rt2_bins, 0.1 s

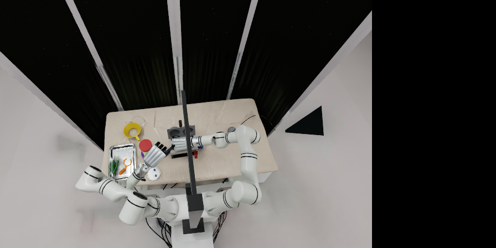R 404 38 144, 29 8 -95, -24 97 0, 58, tips -19 82 130, -34 129 151, -43 76 115, -55 77 96, -72 81 90. L 278 85 356, 38 -82 -43, 6 -44 89, 79, tips 14 73 136, 29 137 154, 28 82 89, 43 83 79, 60 85 70. Camera -151 24 1340, 51 -3 -86, -9 -100 -2

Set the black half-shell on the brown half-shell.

0 127 129 128 128 128 128 165 128 128 128 128 128 128 128 128 128 128 128 128 128 128 128 128 128 128 128 128 128 51 128 128 128 128 128 128 128 128 128 128 128 128 128 128 128
